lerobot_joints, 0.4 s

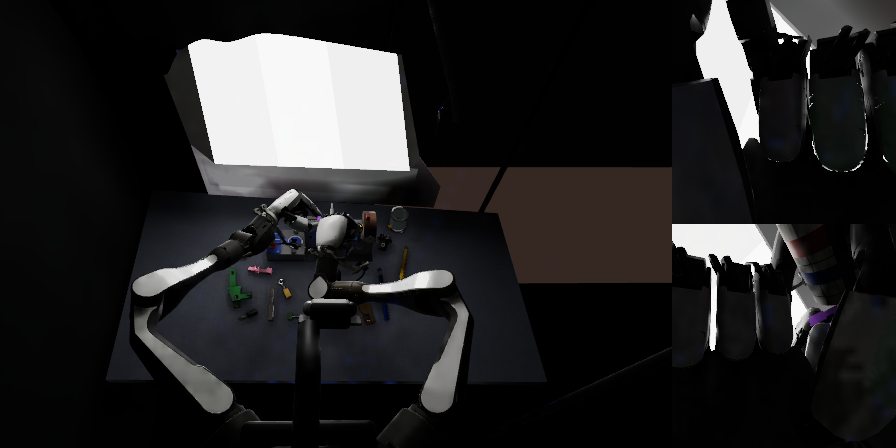R joints -25 -104 72 -114 -89 12, 518 -56 141, 58 -16 -80, -81 1 -59, 42, tips 29 106 70, 31 39 76, 19 75 5, 35 73 -7, 50 72 -24. L joints 26 -73 84 -22 -18 23, 550 30 170, 1 -100 0, 100 1 -7, 14, tips 39 -97 65, 37 -56 67, 19 -76 8, 34 -74 -5, 46 -74 -24. Camera -130 -3 1137, 57 -1 -82, 0 -100 2
{"right_j1.pos": -25.1, "right_j2.pos": -103.6, "right_j3.pos": 71.5, "right_j4.pos": -114.0, "right_j5.pos": -89.1, "right_j6.pos": 11.7, "right_grip.pos": 44, "right_thumb_x.pos": 29.5, "right_thumb_y.pos": 105.8, "right_thumb_z.pos": 70.3, "right_index_x.pos": 31.5, "right_index_y.pos": 39.1, "right_index_z.pos": 76.3, "right_middle_x.pos": 19.2, "right_middle_y.pos": 75.4, "right_middle_z.pos": 4.9, "right_ring_x.pos": 35.2, "right_ring_y.pos": 73.0, "right_ring_z.pos": -7.2, "right_little_x.pos": 49.7, "right_little_y.pos": 72.1, "right_little_z.pos": -24.0, "left_j1.pos": 25.6, "left_j2.pos": -73.3, "left_j3.pos": 83.9, "left_j4.pos": -21.9, "left_j5.pos": -17.9, "left_j6.pos": 22.8, "left_grip.pos": 15, "left_thumb_x.pos": 38.9, "left_thumb_y.pos": -96.5, "left_thumb_z.pos": 64.5, "left_index_x.pos": 37.3, "left_index_y.pos": -56.2, "left_index_z.pos": 67.3, "left_middle_x.pos": 19.1, "left_middle_y.pos": -75.9, "left_middle_z.pos": 8.1, "left_ring_x.pos": 34.1, "left_ring_y.pos": -73.5, "left_ring_z.pos": -5.4, "left_little_x.pos": 45.8, "left_little_y.pos": -73.7, "left_little_z.pos": -24.1}

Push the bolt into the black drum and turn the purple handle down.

{"right_j1.pos": -24.9, "right_j2.pos": -103.7, "right_j3.pos": 72.8, "right_j4.pos": -113.9, "right_j5.pos": -87.8, "right_j6.pos": 12.3, "right_grip.pos": 28, "right_thumb_x.pos": 29.5, "right_thumb_y.pos": 106.2, "right_thumb_z.pos": 70.3, "right_index_x.pos": 31.4, "right_index_y.pos": 38.4, "right_index_z.pos": 76.4, "right_middle_x.pos": 19.2, "right_middle_y.pos": 75.4, "right_middle_z.pos": 4.9, "right_ring_x.pos": 35.2, "right_ring_y.pos": 73.0, "right_ring_z.pos": -7.2, "right_little_x.pos": 49.7, "right_little_y.pos": 72.1, "right_little_z.pos": -24.0, "left_j1.pos": 25.6, "left_j2.pos": -73.3, "left_j3.pos": 83.9, "left_j4.pos": -21.9, "left_j5.pos": -17.9, "left_j6.pos": 22.8, "left_grip.pos": 0, "left_thumb_x.pos": 38.9, "left_thumb_y.pos": -96.8, "left_thumb_z.pos": 64.6, "left_index_x.pos": 37.4, "left_index_y.pos": -55.4, "left_index_z.pos": 67.6, "left_middle_x.pos": 19.2, "left_middle_y.pos": -75.9, "left_middle_z.pos": 8.1, "left_ring_x.pos": 34.1, "left_ring_y.pos": -73.5, "left_ring_z.pos": -5.4, "left_little_x.pos": 45.8, "left_little_y.pos": -73.7, "left_little_z.pos": -24.1}
